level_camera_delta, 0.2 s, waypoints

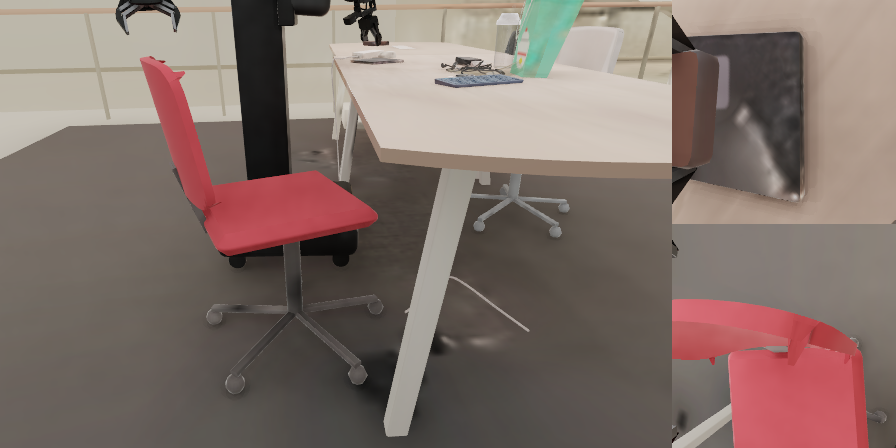R -460 44 1241, 14 95 -27, 93 -3 38, 106. L 171 118 2318, 23 95 20, -65 0 76, 73. Camera 202, 0 41 91, 100 1 0

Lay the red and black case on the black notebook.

R500509499500500500501 L501507500500500500459
